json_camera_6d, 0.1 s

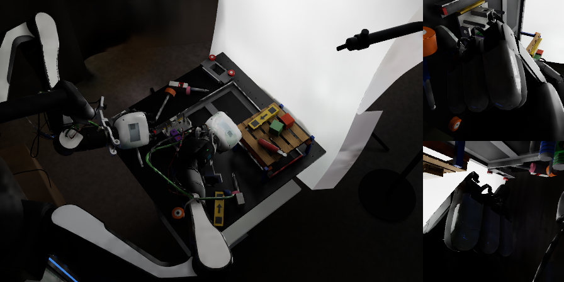R -26 -21 1194, -51 -33 80, -82 47 -32, 62, tips 35 114 72, 37 28 79, 23 74 6, 39 72 -7, 54 70 -20. L -232 -23 1266, 0 40 92, 97 -21 9, 33, tips 36 -103 74, 36 -44 77, 19 -74 13, 34 -73 -1, 48 -73 -14. Camera 1142, 0 -51 -86
{"right": {"position": [-0.026, -0.021, 1.194], "rotation": [0.270, 0.816, 0.511, -0.818, 0.474, -0.325], "gripper": 0.062, "thumb": [0.035, 0.114, 0.072], "index": [0.037, 0.028, 0.079], "middle": [0.023, 0.074, 0.006], "ring": [0.039, 0.072, -0.007], "little": [0.054, 0.070, -0.020]}, "left": {"position": [-0.232, -0.023, 1.266], "rotation": [-0.231, -0.892, 0.390, 0.973, -0.210, 0.095], "gripper": 0.033, "thumb": [0.036, -0.103, 0.074], "index": [0.036, -0.044, 0.077], "middle": [0.019, -0.074, 0.013], "ring": [0.034, -0.073, -0.001], "little": [0.048, -0.073, -0.014]}}

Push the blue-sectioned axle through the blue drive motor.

{"right": {"position": [0.005, -0.006, 1.165], "rotation": [0.194, 0.871, 0.451, -0.841, 0.385, -0.381], "gripper": 0.093, "thumb": [0.033, 0.123, 0.072], "index": [0.035, 0.018, 0.080], "middle": [0.023, 0.074, 0.006], "ring": [0.039, 0.072, -0.007], "little": [0.054, 0.070, -0.020]}, "left": {"position": [-0.206, -0.059, 1.227], "rotation": [-0.065, -0.914, 0.401, 0.996, -0.084, -0.028], "gripper": 0.010, "thumb": [0.036, -0.103, 0.074], "index": [0.036, -0.043, 0.077], "middle": [0.019, -0.074, 0.013], "ring": [0.034, -0.073, -0.001], "little": [0.048, -0.073, -0.014]}}
